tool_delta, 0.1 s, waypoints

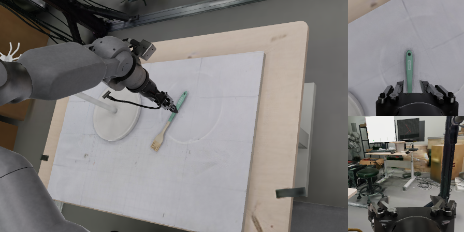R 155 730 240, -8 26 96, 100 1 8, 88. L -573 839 384, -8 99 -11, 80 -1 -60, 35. Camera 869, -53 78 33, 83 56 0

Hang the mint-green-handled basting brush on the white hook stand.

L498497515501499499492
